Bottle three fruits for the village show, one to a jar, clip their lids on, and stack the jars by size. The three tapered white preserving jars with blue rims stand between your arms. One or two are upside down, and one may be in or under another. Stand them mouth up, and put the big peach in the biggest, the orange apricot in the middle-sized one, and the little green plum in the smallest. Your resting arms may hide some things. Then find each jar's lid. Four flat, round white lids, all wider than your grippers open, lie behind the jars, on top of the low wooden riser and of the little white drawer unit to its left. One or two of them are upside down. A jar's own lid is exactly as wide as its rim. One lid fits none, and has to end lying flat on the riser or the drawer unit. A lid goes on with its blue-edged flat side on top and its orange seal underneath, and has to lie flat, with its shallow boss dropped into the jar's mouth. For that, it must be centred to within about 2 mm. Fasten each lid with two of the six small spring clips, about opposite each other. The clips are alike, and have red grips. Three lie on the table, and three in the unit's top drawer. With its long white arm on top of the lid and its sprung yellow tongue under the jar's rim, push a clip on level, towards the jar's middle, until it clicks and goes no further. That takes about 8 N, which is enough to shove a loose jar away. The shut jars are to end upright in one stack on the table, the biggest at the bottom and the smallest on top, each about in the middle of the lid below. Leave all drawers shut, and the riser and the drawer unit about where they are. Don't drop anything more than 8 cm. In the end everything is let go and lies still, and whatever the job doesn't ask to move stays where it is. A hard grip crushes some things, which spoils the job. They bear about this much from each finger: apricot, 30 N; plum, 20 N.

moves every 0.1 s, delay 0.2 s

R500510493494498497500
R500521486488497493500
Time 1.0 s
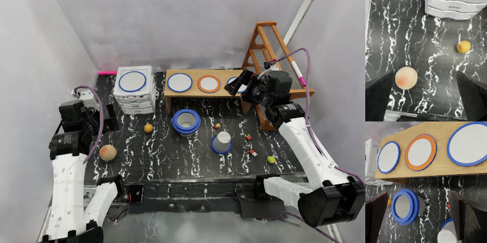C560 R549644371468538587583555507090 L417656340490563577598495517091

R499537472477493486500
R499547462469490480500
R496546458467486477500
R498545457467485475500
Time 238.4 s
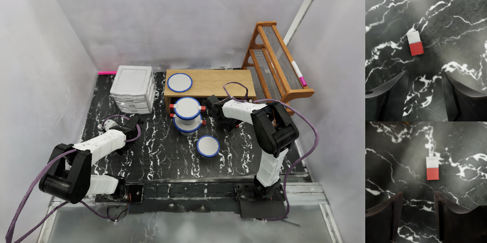C560 R558706366561571535545506411046 L416707337435569533548504587046

R520494493499501487500 L482491501508494512500
R516496495500500489500 L483490500506496512500
R513497496500500492500 L483491499504497512500
R509499497500500494500 L483491498503497512500
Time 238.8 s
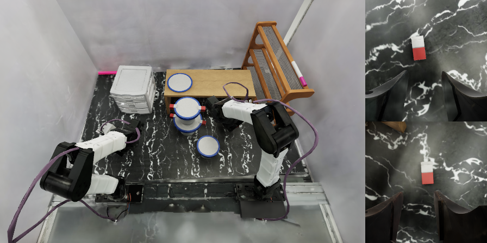C560 R561705365565567534543504410046 L414707337432565533542497591046

R505499499500500497500 L484492498503498512500
R502499501 L487492499502498510500
L489493499502499509500
L493493501502499506500
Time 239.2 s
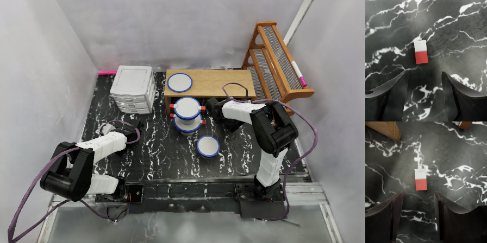C560 R564705364570563534543501410046 L412707337428561533541497591046

L495495501501500504500
L497497500
hold
hold
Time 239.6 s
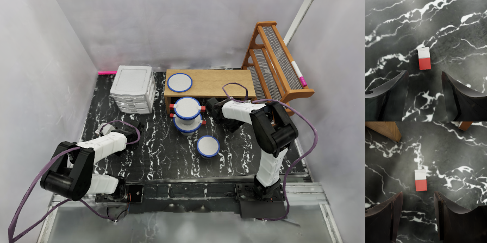C560 R564705364570563534543501410046 L410705337425556534540498592046

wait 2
R499501501 L501501500499499499500
R499502502500499501500 L500501500499497499500
R499502502500497501500 L499503502499495499500
R499503502500496501500 L499504504499493499500
R500503502501495501500 L498504507500494498500
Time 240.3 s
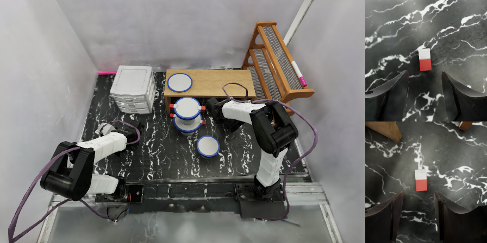C560 R564705364570563534544501410046 L410705337424556534539499592046

R499501503502496502500 L497503508502494498500
R500500505503497503500 L497503508503496498500
R501498507504497503500 L498505510503497498500
R502499509504498503500 L498506509503498498500
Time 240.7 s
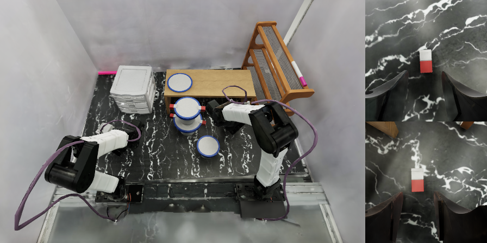C560 R565708363569563535547498412046 L409707337422556529536501593046

R504501509504499503500 L496507508
R504502509503500503500 L496508505
R505503507502500502500 L495510501498499499500
R504502505 L496509499
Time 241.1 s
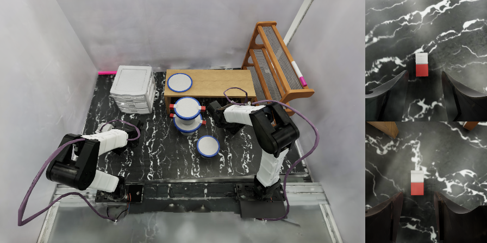C560 R566710363568563537549499413046 L408708339422556530534497594046

R502502504 L497508499
R501501503 L498506498
R500500503 L499506498
R501500503 L499505498
